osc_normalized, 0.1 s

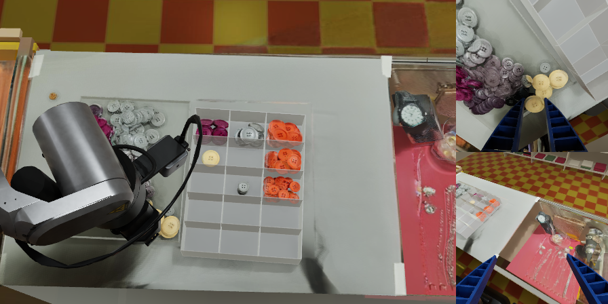R 239 -410 223, 73 32 -61, 39 -92 -1, 102. L 346 142 48, 5 -6 -100, -70 -71 1, 29. Camera 126 19 888, 35 -2 -93, -6 -100 0

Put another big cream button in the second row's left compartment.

[0.000, 0.000, 0.000, 0.000, 0.000, 0.000, -1.00, 0.099, -0.104, 0.032, -0.019, -0.019, 0.019, 0.65]
